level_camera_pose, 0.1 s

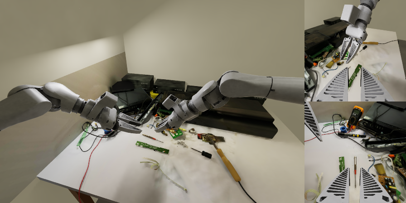R 34 477 479, -55 79 29, 46 -1 89, 30. L -65 406 410, 80 58 15, 18 0 -98, 35. Base. Camera 586, 0 54 84, 100 0 0
R509619370445579529546499589030 L484601353580558515518500402035 B500500500

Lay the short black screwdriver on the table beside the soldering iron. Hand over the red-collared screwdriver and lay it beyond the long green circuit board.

R509619370445579529546499589032 L484601353580558515518500402036
